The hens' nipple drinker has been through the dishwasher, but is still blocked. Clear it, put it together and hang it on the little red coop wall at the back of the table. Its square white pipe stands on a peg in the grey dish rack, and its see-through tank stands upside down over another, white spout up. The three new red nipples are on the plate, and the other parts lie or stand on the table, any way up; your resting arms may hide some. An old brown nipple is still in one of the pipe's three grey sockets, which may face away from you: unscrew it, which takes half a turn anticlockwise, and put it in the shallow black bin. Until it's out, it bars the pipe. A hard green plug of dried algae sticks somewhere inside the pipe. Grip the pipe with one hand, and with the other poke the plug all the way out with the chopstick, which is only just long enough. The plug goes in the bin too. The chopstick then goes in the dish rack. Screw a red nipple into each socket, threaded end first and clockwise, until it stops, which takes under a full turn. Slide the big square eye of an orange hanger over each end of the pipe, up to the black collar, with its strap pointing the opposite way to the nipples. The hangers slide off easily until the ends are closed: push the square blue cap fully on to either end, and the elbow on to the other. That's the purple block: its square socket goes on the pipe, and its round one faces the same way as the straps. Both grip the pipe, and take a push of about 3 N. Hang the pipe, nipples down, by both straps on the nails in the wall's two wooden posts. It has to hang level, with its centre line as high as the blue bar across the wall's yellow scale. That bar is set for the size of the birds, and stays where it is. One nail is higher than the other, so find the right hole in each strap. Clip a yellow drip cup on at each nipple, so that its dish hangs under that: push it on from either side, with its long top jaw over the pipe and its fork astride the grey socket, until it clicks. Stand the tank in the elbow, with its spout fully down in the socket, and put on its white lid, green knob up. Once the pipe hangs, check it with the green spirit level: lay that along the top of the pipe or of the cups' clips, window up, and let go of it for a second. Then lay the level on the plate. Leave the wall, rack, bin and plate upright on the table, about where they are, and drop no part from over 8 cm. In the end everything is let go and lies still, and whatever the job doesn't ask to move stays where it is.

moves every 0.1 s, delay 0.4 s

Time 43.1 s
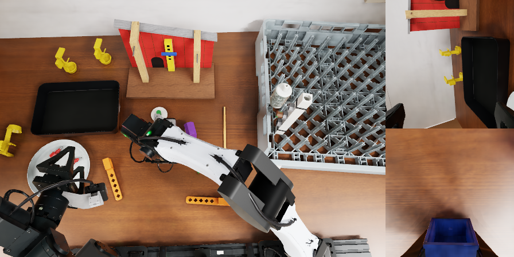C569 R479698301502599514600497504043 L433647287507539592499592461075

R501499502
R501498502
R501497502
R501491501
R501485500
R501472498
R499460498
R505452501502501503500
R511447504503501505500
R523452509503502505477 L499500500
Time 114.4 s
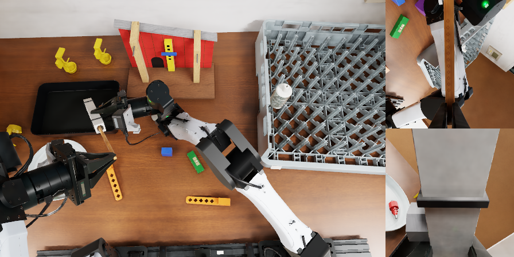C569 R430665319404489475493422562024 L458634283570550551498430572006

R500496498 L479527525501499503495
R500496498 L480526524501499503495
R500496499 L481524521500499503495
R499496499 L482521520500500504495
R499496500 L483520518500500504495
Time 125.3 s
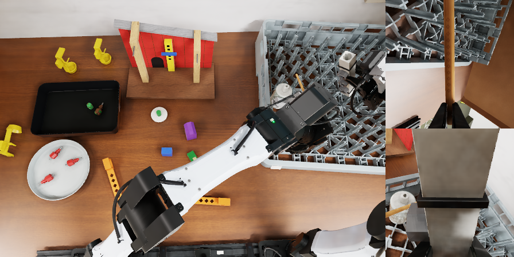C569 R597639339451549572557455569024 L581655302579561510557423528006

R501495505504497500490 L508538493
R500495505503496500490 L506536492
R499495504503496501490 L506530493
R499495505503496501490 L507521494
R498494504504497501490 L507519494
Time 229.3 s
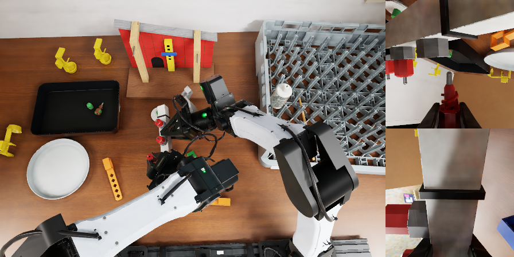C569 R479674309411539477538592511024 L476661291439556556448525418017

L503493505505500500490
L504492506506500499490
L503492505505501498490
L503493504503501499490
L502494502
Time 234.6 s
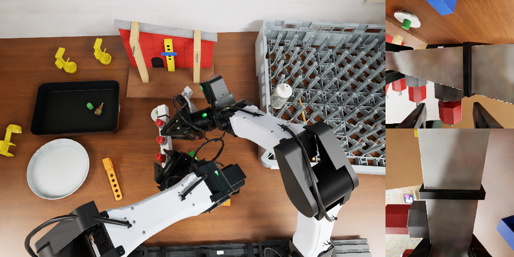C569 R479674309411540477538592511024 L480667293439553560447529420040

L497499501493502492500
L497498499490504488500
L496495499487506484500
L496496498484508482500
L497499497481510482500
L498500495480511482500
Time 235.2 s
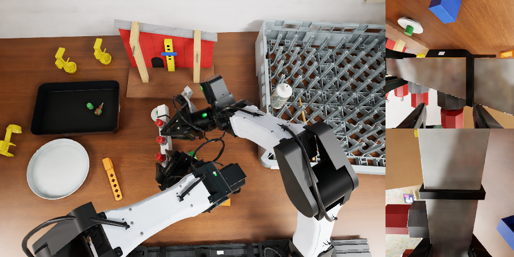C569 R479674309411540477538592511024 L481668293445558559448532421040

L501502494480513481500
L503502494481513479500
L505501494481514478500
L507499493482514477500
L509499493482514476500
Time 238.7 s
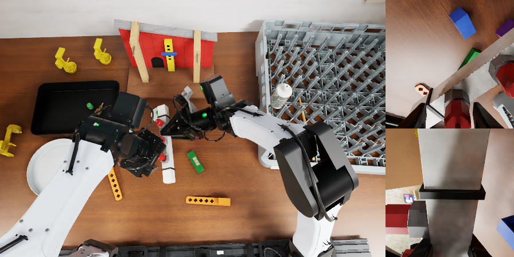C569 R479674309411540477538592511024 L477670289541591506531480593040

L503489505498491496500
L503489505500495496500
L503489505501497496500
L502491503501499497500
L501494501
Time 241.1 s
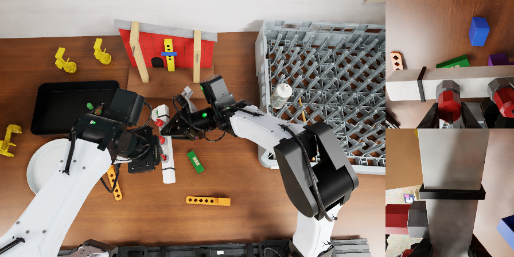C569 R479674309411539477538592510024 L479667289543590509497492600018

L501506499532576506490
L500506500533577507490
L500505500528565506490
L500505500523553505490
L501505501519543504490
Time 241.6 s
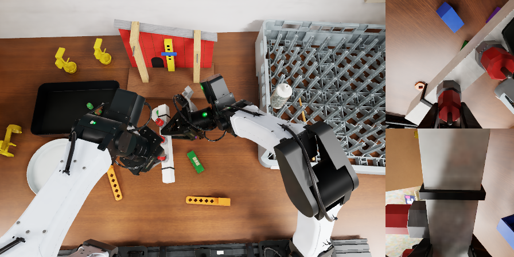C569 R479674310411540477539592509024 L478667290544590504569464563018

L500505501517539504490
L500506501516537504490
L500506501516537504490
L500506501516536504490
L501506501516535503490
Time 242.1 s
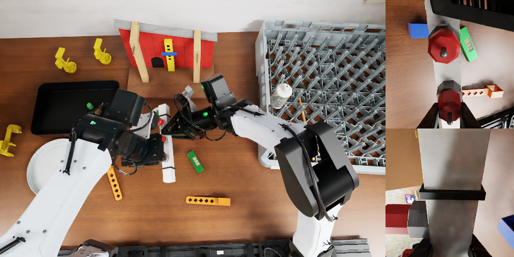C569 R479674310411539477538592509024 L478667292542591501591458499018

L501506501515535503490
L501505501515535503490
L501505501515535503490
L501505501515534503490
R500502501 L501505501515534503490
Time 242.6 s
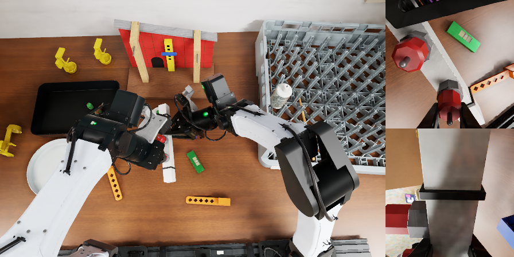C569 R479674310411539477537592510024 L479667292539592501583465457018

L502505501515535503490
L502505501515535503490
L503505501515535502490
L500500500500500500490
L500500500500500500490
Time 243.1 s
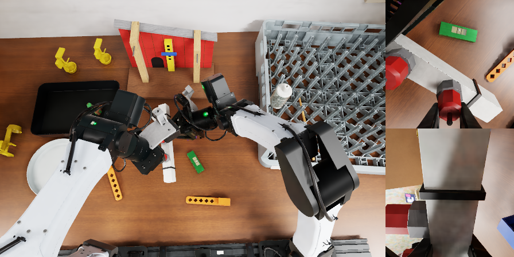C569 R479674310411538477537592510024 L479667293537593501561477424018

hold
hold
hold
L501499500500500499517
L500498501500499499517
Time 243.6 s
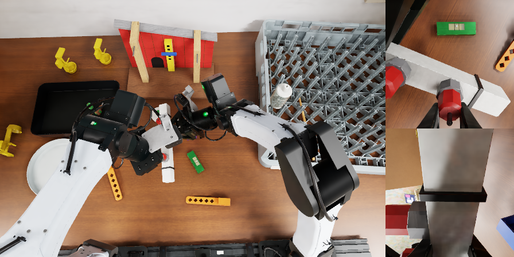C569 R479674310411539477537592510024 L479667293535594502550483415018

L497493500500499499512
R499496496497499502490 L495488500
R498495495497498502490 L490477500
R499495495497498502490 L487469500500499499500
R498495495497498502490 L484472501501495500521
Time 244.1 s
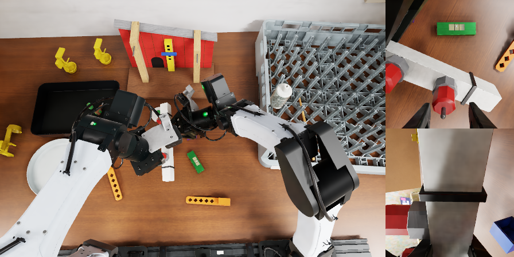C569 R480676311411542480540591512024 L478667293535594503550484415033

R498495497498499503490 L482479502500492501521
R498496498 L481496499497486503510
R499497499 L479508500495481504500
L478517498493477505500
L476525495490474506500
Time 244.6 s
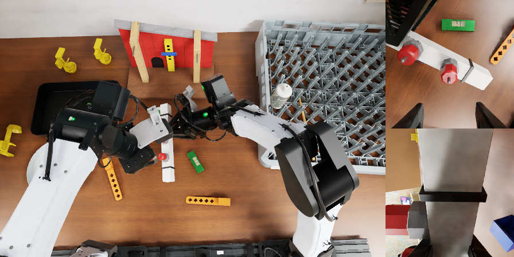C569 R479675310411541479540591511024 L473656292534594504555483419053

L475528495490473507500
L475529495490472507500
L474528494490472507500
L474528494490472507500
L474528494490472507500
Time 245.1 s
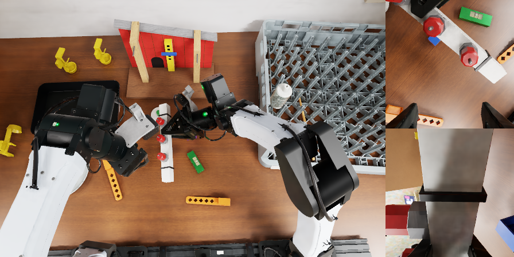C569 R479674310411539478538592510024 L465659292529595506575481437053

L475528493490472507500
L475529493490472507500
L474529493490472507500
L474530492489471507500
L474531491488471507500
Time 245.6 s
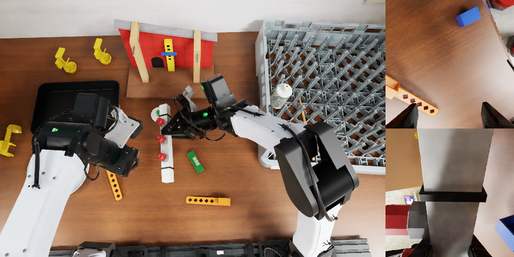C569 R479675310411539478538592510024 L456667290521597506593482467053

L474532491488472507500
L475531491488473507500
L481526491490480506500
L483524491490483506500
L484523491491484505500
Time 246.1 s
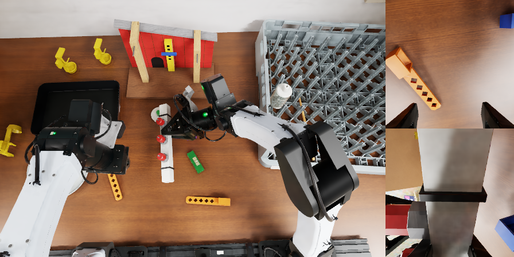C569 R479675310411539478538592510024 L447674289515599504599485502053

L484523491491485505500
L486521490492487505500
L489518490493491504500
L490518490493492504500
L489519491492491504500
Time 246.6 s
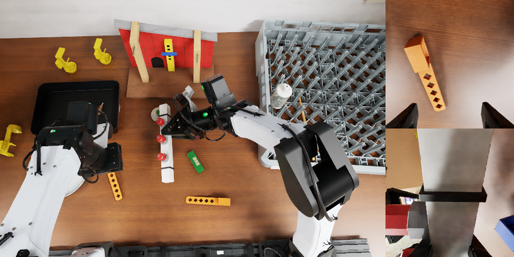C569 R479675310411539478538592510024 L442679288510599501596490525053

L489520490492490504500
L489519490492491504500
L491516490493494503500
L493515491494496503500
L494514491494497503500
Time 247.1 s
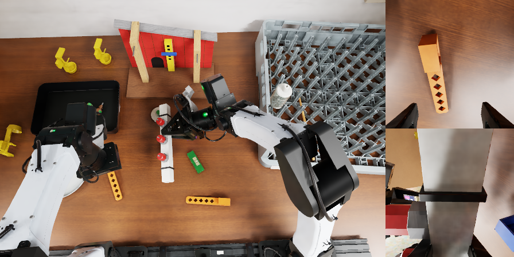C569 R479675310411539478538592510024 L440681287508600499593493535053

L495514491494498502500
L495514491494499502500
L495514491494499502500
L496510493495499502500
L497505496
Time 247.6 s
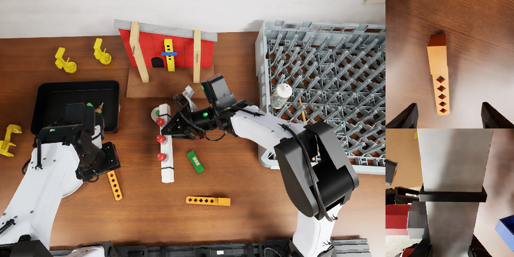C569 R479675310411539478538592510024 L439682287508600499591494540053

L498502498
L499502499
hold
hold
hold
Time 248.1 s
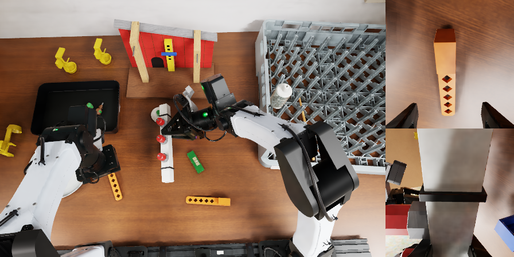C569 R479675310411540478538592510024 L437685285506600494591497541053

hold
L499510500
L498519500501501500500
L498516497
L499515496
L500514500
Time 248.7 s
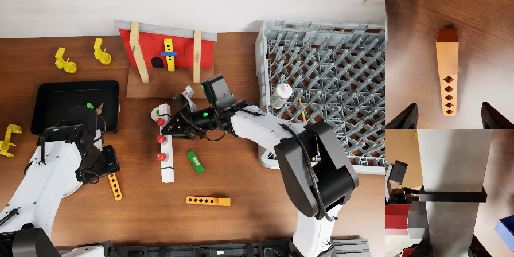C569 R479675310411540478538592510024 L437686286505600494591497541053

L500515499
L500513498
L500508499
L501507499
L502507500
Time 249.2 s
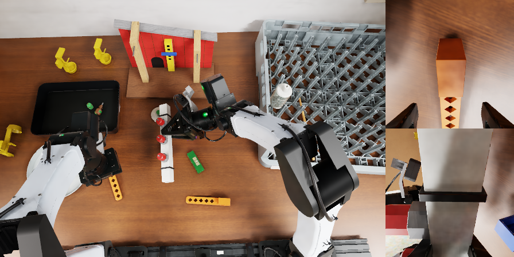C569 R479675310411540478538592510024 L437694285506600495591497542053

L502508500
L503508500
L504507500
L503504499
L503501499
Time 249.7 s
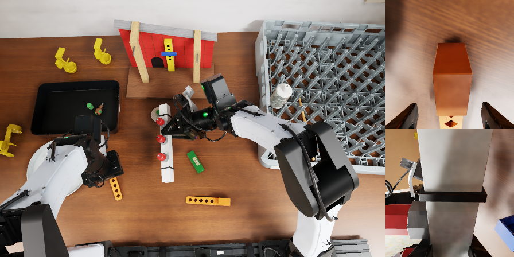C569 R479675310411540478538592510024 L437698285506600494591497542053

L503500500
L503500501
L502500501
L502500501
hold
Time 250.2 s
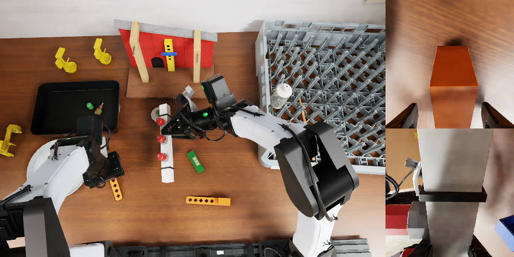C569 R479675310411540478538592510024 L437699285506600494591497542053

hold
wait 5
L500500500501501501460
L500499500501501501460
L500499499500501500476
L500499499500500500490
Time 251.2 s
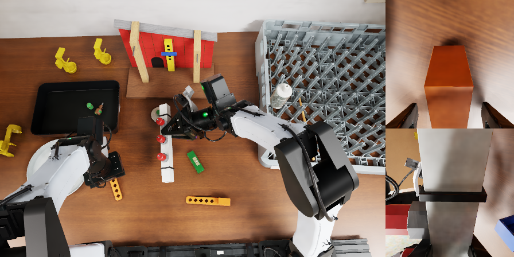C569 R479675310411540478538592510024 L437699285506600494591497542053

L500499499500500500490
L500499499500500500490
R494499506500504501490 L498488501502500500490
R488497513501508502490 L495476503503500500490
R482496521498515502490 L491464513509501500490
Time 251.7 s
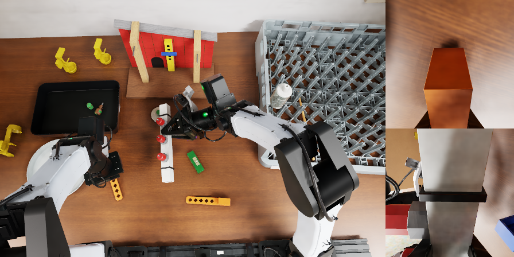C569 R479675310411540478538592510024 L437699285505600494591498541020

R479498526495520501490 L487457527516502500490
R486503520491517499490 L488465526515501500490
R489508521489519499490 L487468526516502499490
R490508525491522500490 L485468528518504499490
R492510522492519500490 L487470526517504499490
R495514519491521500490 L486465532520505499490
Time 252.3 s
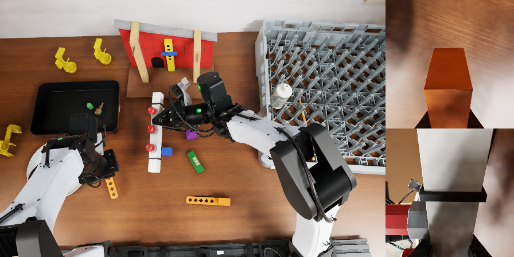C569 R471669317406533494532594516024 L434690288504600503592496538020

R498513519493523501490 L485463535523505499490
R500514516492520500490 L487467531520504499490
R502511516493522501490 L487464530520506499490
R504505518495524503490 L485462532522506498490
R504504516496521502490 L487465529520505499490
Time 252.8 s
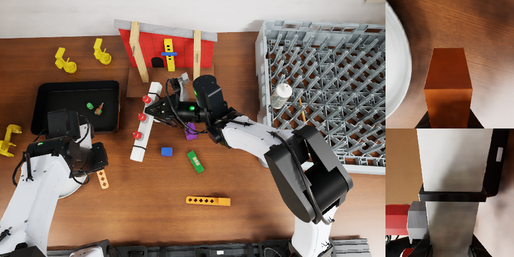C569 R467665323405527514528595510024 L429682295504598520594490534020

R505500517496523503490 L488461530521506499490
R506494519499526504490 L487459533523507499490
R505494516499522504490 L488463529520506499490
R506494518499523505490 L492466529521507499490
R508494520499526505490 L494468532523507499490
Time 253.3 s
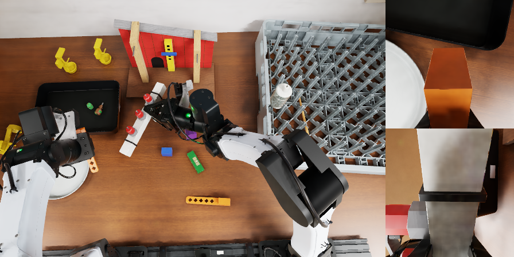C569 R467667325409525532527596501024 L424674303505592539595483526020

R509493521499530506490 L499473535526508499490
R509493521500531507490 L507484531525509497490
R511493522500533508490 L513497526522509496490
R513496524500534507490 L514503525520509495490
R514498524499534507490 L515508525518509494490
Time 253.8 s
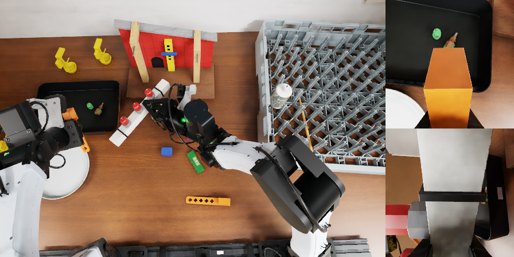C569 R466664328418519554522598498024 L418663317506576565597480515020

R513498526500534507490 L516511524517508493490
R512499527500534508490 L517511523516508493490
R512502525500534508490 L518510523516509494490
R512504523500533507490 L517511521514509494490
R513504521500531507490 L517511518512508494490
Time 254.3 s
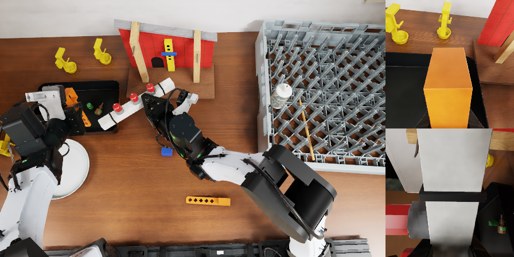C569 R466657332438510578513599497024 L419661330510549586598481499020

R512506517500524505490 L515510511507506494490
R512509514499520504490 L516508507504505494490
R509512512499516503490 L515505506503504495490
R506512510499513503490 L515504506503504496490
R504513508499511502490 L512506504502503497490
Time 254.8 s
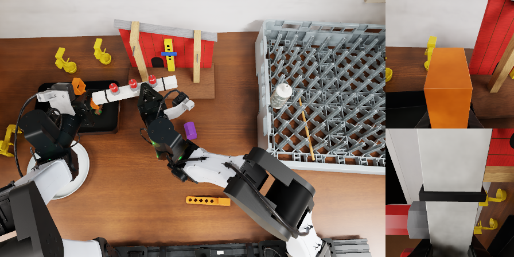C569 R467653337465503594504600498024 L423663339518527595597482487020

R503513507499508502490 L510505503500502497490
R501513506499507502490 L510505502499502497490
R500513506498506501490 L510503502
R500514506498505501490 L509503501
R500514506498504501490 L506503501
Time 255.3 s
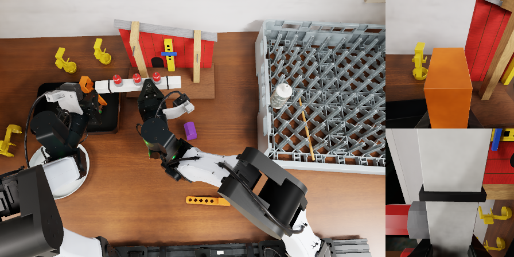C569 R469652339476502597502600499024 L428664341521522595597481483020

R501514504498503500490 L503502501
R501509503
R500502502
L502501501
L501502500
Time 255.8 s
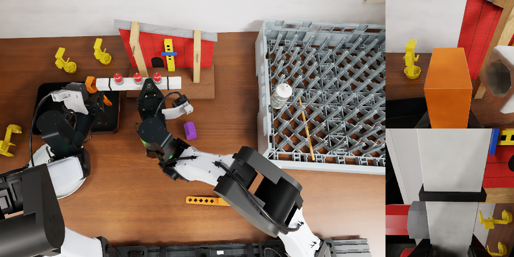C569 R469655340480502598501600498024 L430665341523523595596480482020

hold
hold
hold
hold
hold
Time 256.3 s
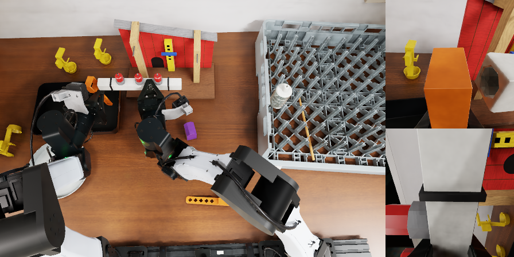C569 R469655340481502598500600498024 L431665342523522595596479482020

L502500501502500500490
L504500503
L507502503502500500490
L508501503
L506501502
L505500502
L504500501
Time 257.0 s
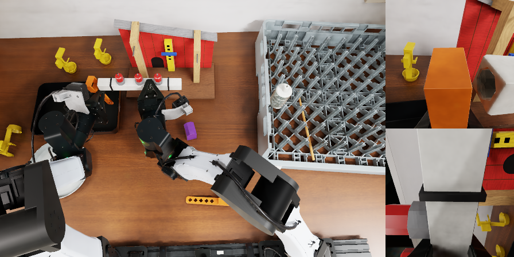C569 R469655340481503598500600497024 L432665342524520595596479480020

L503500501
hold
hold
hold
hold
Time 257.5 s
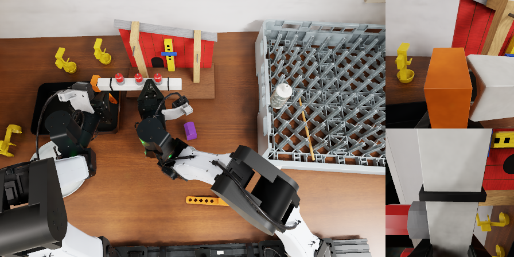C569 R469656340481503598500600497024 L434665343523520595596479481020

hold
hold
hold
hold
hold
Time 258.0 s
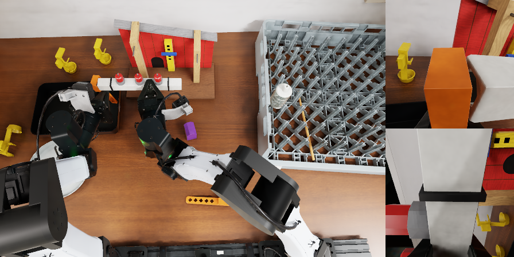C569 R469656340481503598500600497024 L434665343522520595596479482020

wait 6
L501497498
L502496496
L502493493
L502490492
L502486492
L503485492503501501490
L503485494503501501490
L504486496504502501490
L504486498504503501490
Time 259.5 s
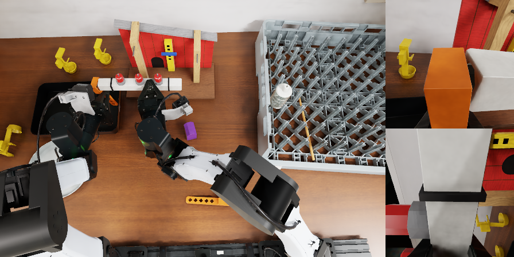C569 R469656340481503598501600497024 L434666341521522595596478484020

L504486498504503501490
L504486498504503501490
L504486498504503501490
L504487498503503501490
L504490498503503501490
L502495499
L502496500
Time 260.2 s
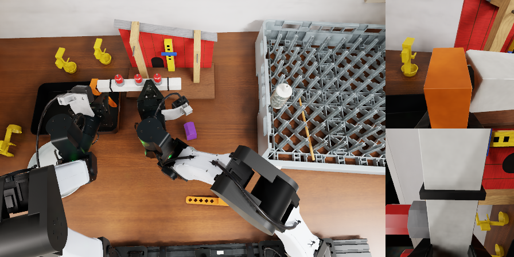C569 R469656340481503598500600497024 L434665340520521596596478485020

L501497500
L501496500
L501497500
L502497501
L504498501
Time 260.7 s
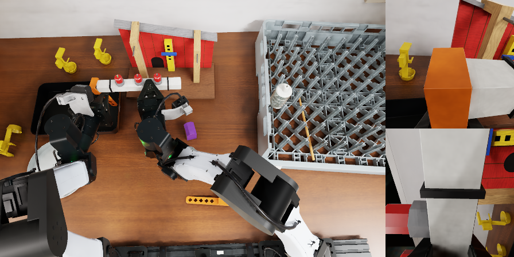C569 R469655340481502598499600498024 L434663340521520596596479483020

L505498502501500501490
L505499502501499503490
L505499503501495506490
L504499503501492508490
L503499503501489511490
L501499503501487513490
L501500503501488513490
R498500499 L501501503501488512490
R497499499 L503501503501491509490
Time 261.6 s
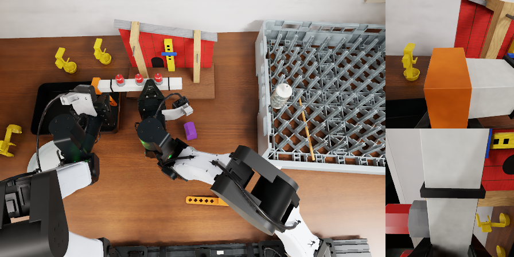C569 R470656340482503598500600497024 L435663340514521597598485489020

R497500499 L505501503500493507490
R497499499 L508502503500497504490
R497500499 L510501503
R497500499 L511502503500500500490
R497500499 L510502503
